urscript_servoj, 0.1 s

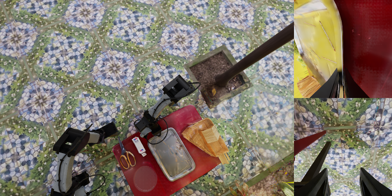R joints -42 88 65 -68 0 -40, 190 -484 116, -1 1 -100, -4 -100 -1, 49. L joints -76 107 54 -29 -43 15, 187 27 29, 68 7 -73, -73 0 -69, 9. Camera 141 -37 1116, -19 10 -98, 47 88 0
servoj([-0.7364, 1.5396, 1.1410, -1.1854, 0.0001, -0.6995]) # right
rq_move(127) # right
servoj([-1.3304, 1.8698, 0.9411, -0.5037, -0.7486, 0.2691]) # left
rq_move(232) # left

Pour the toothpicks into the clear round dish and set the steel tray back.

rq_move(128) # right
servoj([-1.3327, 1.7525, 1.0449, -0.6987, -0.7644, 0.2690]) # left
rq_move(255) # left
